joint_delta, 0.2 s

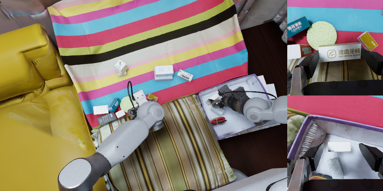R joints -9 34 -73 105 93 -11 38, 435 -181 -4, 47 13 -87, 27 -96 0, 72. L joints -7 -45 72 -100 -129 11 -58, 490 183 54, 32 3 -95, 12 -99 1, 79. Camera 196 259 1363, 25 -8 -97, -32 -95 0

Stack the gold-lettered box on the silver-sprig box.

R524445530597500447519501 L456403457600384564442486
